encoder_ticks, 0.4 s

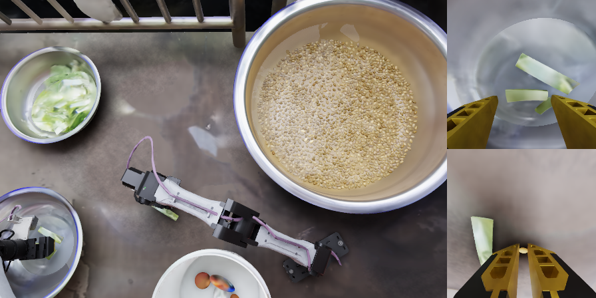R joints 38 149 135 -76 0 -3, 389 1 12, 1 1 -100, 67 -75 0, 12. L joints 18 139 120 -71 0 42, 447 459 28, 1 1 -100, -40 -92 -1, 81. Camera 192 -170 1083, 23 -5 -97, -47 -88 -7
2485,3739,3579,1189,2049,2012,12,2257,3626,3417,1240,2048,2524,81

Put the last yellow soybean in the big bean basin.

2468,3609,3485,1196,2054,2018,8,2202,3497,3380,1179,2069,2253,82
